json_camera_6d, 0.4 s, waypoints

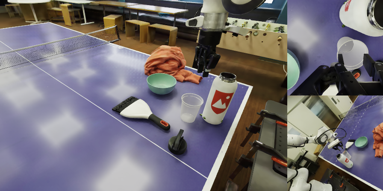R 243 -96 629, 2 85 53, 17 51 -84, 40. Camera 506, 2 -81 -58
{"arm": {"position": [0.243, -0.096, 0.629], "rotation": [0.985, -0.110, 0.133, 0.171, 0.515, -0.840], "gripper": 0.040}}

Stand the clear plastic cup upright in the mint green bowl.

{"arm": {"position": [0.207, -0.048, 0.678], "rotation": [0.989, -0.065, 0.129, 0.145, 0.456, -0.878], "gripper": 0.040}}
